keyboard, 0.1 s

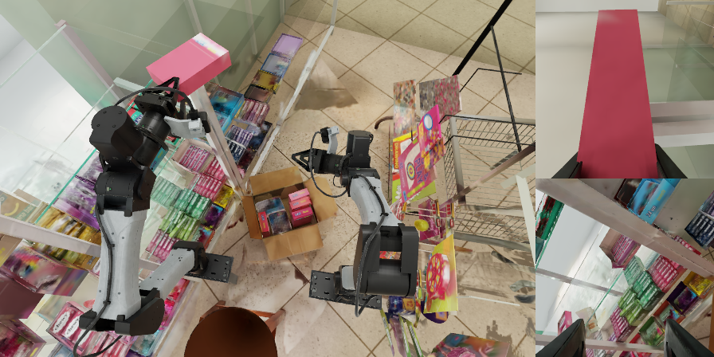R 43 742 405, -84 34 43, 50 79 35, 49. L -226 449 420, 29 6 96, -1 100 -6, 36. Camera 1496, -7 91 41, 100 7 0

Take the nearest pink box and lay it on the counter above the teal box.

R> a1 f15 w2 i2 q1 l2 L> a11 r3 s2 q4 x7
